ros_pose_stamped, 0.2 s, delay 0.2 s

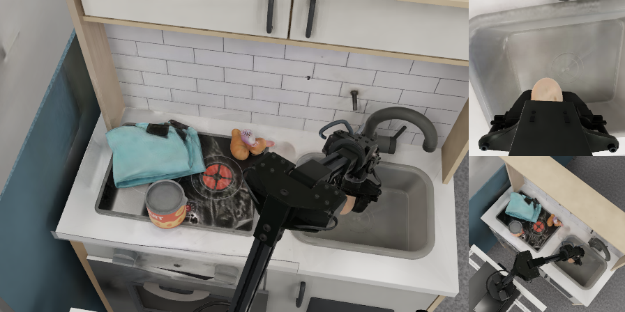R 302 -163 81, 0 0 -100, -15 -99 0, 34. Camera -196 -37 951, 54 7 -84, 12 -99 0
pose: {position: {x: 0.3021, y: -0.1632, z: 0.0814}, orientation: {x: -0.997, y: 0.077, z: 0.000, w: 0.002}}
gripper: {position: 0.0344}

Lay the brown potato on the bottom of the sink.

pose: {position: {x: 0.3104, y: -0.1820, z: 0.0235}, orientation: {x: -0.994, y: 0.108, z: 0.008, w: 0.007}}
gripper: {position: 0.0000}
